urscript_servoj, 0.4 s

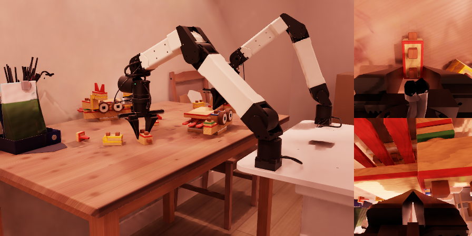R joints 23 111 73 -29 -40 -57, 351 -39 91, 2 71 -70, -100 4 2, 0. L joints -5 140 117 -66 0 19, 474 259 23, 0 0 -100, 41 91 0, 31. Camera -296 1139 334, 56 -80 -21, -82 -58 0
servoj([0.3982, 1.9440, 1.2801, -0.5073, -0.6937, -0.9925]) # right
rq_move(255) # right
servoj([-0.0898, 2.4369, 2.0488, -1.1566, 0.0049, 0.3338]) # left
rq_move(165) # left

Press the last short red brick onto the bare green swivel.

servoj([0.4017, 1.9554, 1.2703, -0.5239, -0.6467, -0.9980]) # right
servoj([-0.1128, 2.3513, 2.0345, -1.2278, 0.0106, 0.2773]) # left
rq_move(202) # left
